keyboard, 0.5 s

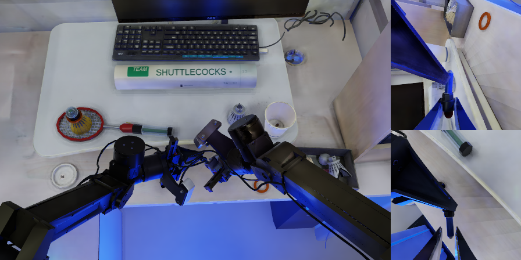R 33 784 289, -55 80 26, 62 18 77, 16. L 0 792 311, 88 31 35, -21 93 -29, 15. Camera 909, 0 90 43, 100 1 0

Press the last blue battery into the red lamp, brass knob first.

R> f3 w1 x1 L> x15
